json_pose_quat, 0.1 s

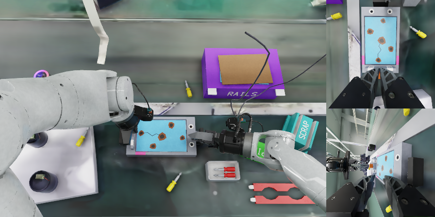R 314 -103 82, 24 91 -34, 1 -36 -93, 25. L 339 85 103, 0 -14 -99, -100 -1 0, 0. Camera 96 -2 859, 38 0 -92, 1 -100 1
{"right": {"position": [0.314, -0.103, 0.082], "rotation": [0.563, -0.818, 0.062, -0.102], "gripper": 0.025}, "left": {"position": [0.339, 0.085, 0.103], "rotation": [0.050, 0.709, -0.702, 0.052], "gripper": 0.000}}

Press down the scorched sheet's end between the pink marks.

{"right": {"position": [0.318, -0.100, 0.084], "rotation": [0.569, -0.812, 0.072, -0.106], "gripper": 0.024}}
